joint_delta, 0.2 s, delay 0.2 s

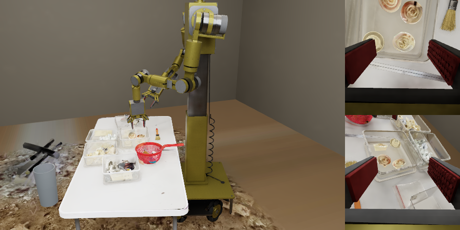R joints -100 62 -157 95 -47 -14 -149, 350 -82 210, 46 70 -55, 89 -32 34, 67. L joints -97 -93 130 -84 -16 79 37, 395 160 142, 1 -31 -95, -97 -23 6, 68. Torso joints 402. Base. Camera 247 1982 884, -4 -94 -34, -100 4 0

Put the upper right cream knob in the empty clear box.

R500500500500500500500502 L514516484410500568498501 B500500500
